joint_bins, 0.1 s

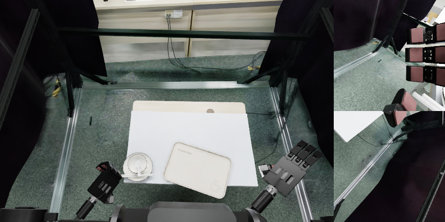R joints 96 -77 -132 -110 -91 87 62, 354 -483 373, 93 -1 -36, -1 -100 2, 117, tips -37 84 167, 68 210 227, 66 239 202, 64 257 170. L joints 80 70 146 39 154 -60 42, 367 401 59, 32 -50 -81, -95 -15 -28, 31, tips -22 -99 155, -33 -127 146, -40 -149 124, -39 -167 97. Camera -5 42 1524, 49 2 -87, 3 -100 0

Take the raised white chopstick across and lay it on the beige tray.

128 128 128 128 128 128 128 255 128 128 128 128 128 128 128 128 128 128 128 128 125 132 130 119 128 124 127 62 128 128 128 128 128 128 128 128 128 128 128 128
